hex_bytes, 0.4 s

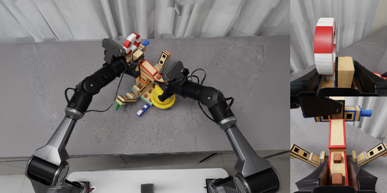R 43 682 390, -66 48 58, 66 -1 75, 31. L -45 619 466, 63 27 73, 75 0 -66, 48. Camera 888, -2 91 42, 100 2 0

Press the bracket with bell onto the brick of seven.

8A68118707F2873857FFF7D392480672F7C1809F90
